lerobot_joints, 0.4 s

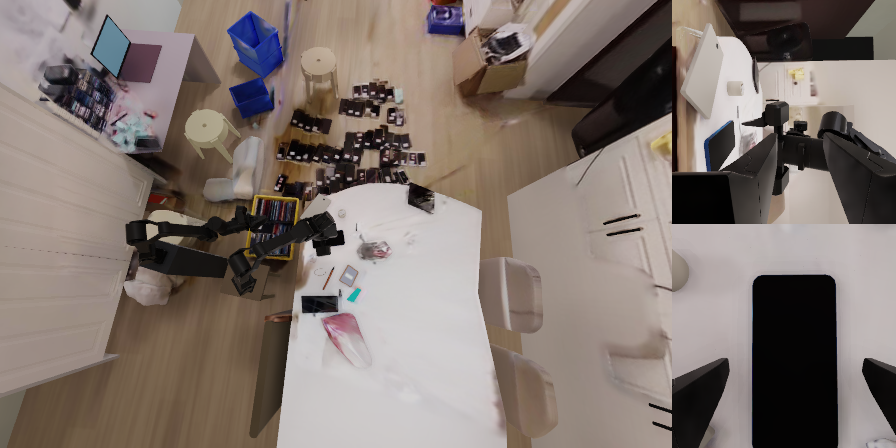R joints -40 110 77 -38 9 25, 312 -524 59, 16 -34 -93, -91 -40 -1, 85. L joints -58 120 57 64 0 -90, 295 -244 150, 54 -84 1, -1 0 100, 30. Camera 110 -617 1182, 24 6 -97, 28 -96 1
{"right_j1.pos": -39.8, "right_j2.pos": 109.5, "right_j3.pos": 77.4, "right_j4.pos": -37.9, "right_j5.pos": 9.5, "right_j6.pos": 24.9, "right_grip.pos": 99, "left_j1.pos": -58.2, "left_j2.pos": 120.4, "left_j3.pos": 57.0, "left_j4.pos": 63.8, "left_j5.pos": -0.5, "left_j6.pos": -89.6, "left_grip.pos": 35}

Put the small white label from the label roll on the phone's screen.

{"right_j1.pos": -39.8, "right_j2.pos": 108.8, "right_j3.pos": 78.3, "right_j4.pos": -39.5, "right_j5.pos": 9.4, "right_j6.pos": 24.9, "right_grip.pos": 99, "left_j1.pos": -58.2, "left_j2.pos": 120.4, "left_j3.pos": 57.0, "left_j4.pos": 63.8, "left_j5.pos": -0.5, "left_j6.pos": -89.6, "left_grip.pos": 35}
